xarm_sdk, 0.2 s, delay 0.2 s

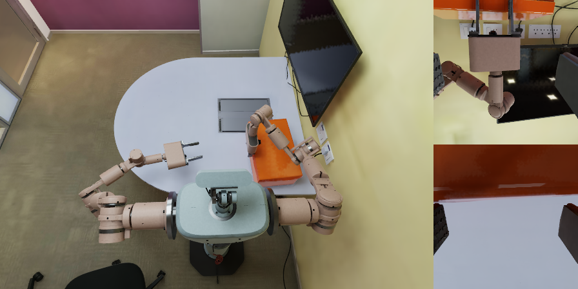R 466 -204 139, 1 -4 -100, -100 -2 -1, 81. L 417 102 238, 24 -97 -10, 97 24 0, 81. Camera -176 35 1413, 47 -3 -88, -3 -100 1
right.set_servo_cartesian([465.9, -203.8, 138.9, -179.5, -2.3, -89.1])
right.set_gripper_position(841)
left.set_servo_cartesian([417.1, 102.1, 238.3, -178.6, 84.0, 105.4])
left.set_gripper_position(840)

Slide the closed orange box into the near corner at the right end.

right.set_servo_cartesian([469.2, -229.4, 138.2, -179.9, -2.4, -92.1])
right.set_gripper_position(850)
left.set_servo_cartesian([417.2, 102.1, 238.2, -178.5, 84.0, 105.5])
left.set_gripper_position(850)
